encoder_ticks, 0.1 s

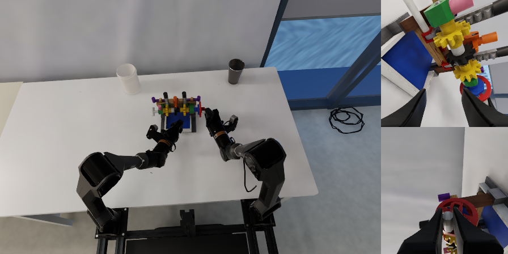R joints 31 105 -33 13 -60 91, 410 -125 155, 95 29 -13, -15 5 -99, 13. L joints -48 104 -43 -35 -39 -52, 366 14 120, 84 -38 -39, 19 -45 87, 50. Camera -124 -39 979, 49 0 -87, -5 -100 -3
2405,3244,1676,2194,1363,3086,13,1498,3232,1556,1644,1606,1462,50

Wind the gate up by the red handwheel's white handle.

2407,3223,1673,2205,1410,3082,11,1498,3232,1556,1644,1606,1462,50
